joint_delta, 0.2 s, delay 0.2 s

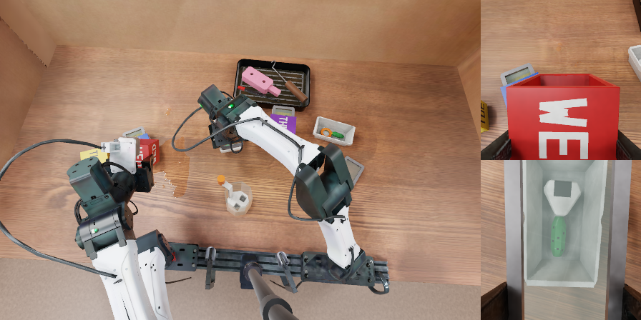R joints 47 127 109 -60 9 28, 352 79 101, 26 4 -97, 28 -96 3, 70. L joints 28 32 37 -43 22 17, 220 294 217, 82 0 -58, 0 -100 0, 55. Camera -19 39 858, 37 1 -93, 6 -100 1

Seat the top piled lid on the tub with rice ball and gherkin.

R494528493525501503498 L500500500500500500459
